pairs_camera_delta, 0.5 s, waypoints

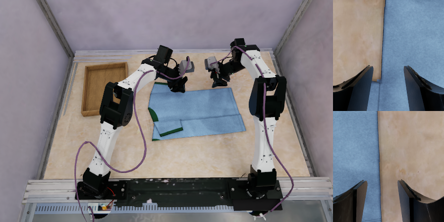R 222 -144 1087, -69 30 66, -7 -93 35, 44. L 79 -120 1087, 78 22 58, 15 84 -52, 44. Camera 949, -2 -50 -86

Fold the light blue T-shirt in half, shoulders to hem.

R: position x=+2 y=+8 z=+9 rotation rx=-1.1 ry=+0.4 rz=-0.6 grip=+1 | L: position x=+0 y=+0 z=+0 rotation rx=+0.3 ry=-0.1 rz=+0.0 grip=+1
